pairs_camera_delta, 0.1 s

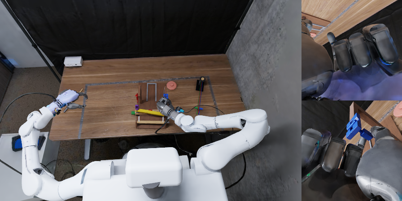R 101 -11 1267, 19 -76 62, 98 17 -10, 15, tips -57 -154 234, -54 -174 233, -27 -148 136, -6 -149 133, 15 -156 127. L -412 9 1171, 36 26 89, 10 -96 25, 34, tips -55 151 229, -55 193 230, -23 156 128, -5 159 123, 14 165 116. Camera 1304, 0 -48 -87

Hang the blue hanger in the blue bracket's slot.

R: position x=+0 y=-1 z=-2 grip=+8 thumb thumb_x=-1 thumb_y=+1 thumb_z=+0 index index_x=+0 index_y=-1 index_z=+0 middle middle_x=+0 middle_y=+0 middle_z=+0 | L: position x=+0 y=+0 z=+0 rotation rx=+0.0 ry=+0.1 rz=+0.0 grip=+2 thumb thumb_x=+0 thumb_y=+0 thumb_z=+0 index index_x=+0 index_y=+0 index_z=+0 ring ring_x=+0 ring_y=+0 ring_z=+0
